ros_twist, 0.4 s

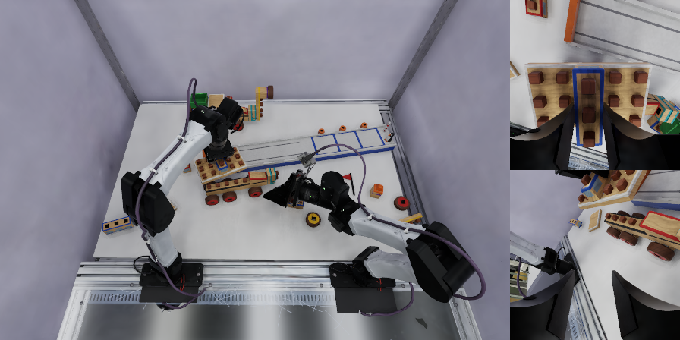R 211 -16 180, 40 91 -13, 59 -36 -72, 45. L 333 154 189, 37 20 -91, 41 -91 -3, 31. Camera -173 15 960, 51 2 -86, 1 -100 -2

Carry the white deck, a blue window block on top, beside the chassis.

right_twist: {linear: {x: 0.000, y: 0.000, z: 0.000}, angular: {x: 0.00, y: 0.00, z: 0.00}}
right_gripper: {position: 0.046}
left_twist: {linear: {x: -0.196, y: -0.143, z: -0.106}, angular: {x: -0.10, y: -0.16, z: -0.40}}
left_gripper: {position: 0.000}
